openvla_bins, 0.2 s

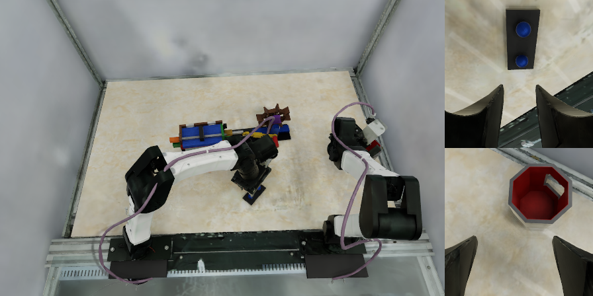R 458 -6 999, 71 -17 68, 53 77 -36, 89. L 86 137 950, 26 41 87, 76 47 -45, 36. Camera 963, -4 -51 -86

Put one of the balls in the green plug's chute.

130 129 131 128 129 128 252 128 128 128 128 128 128 101
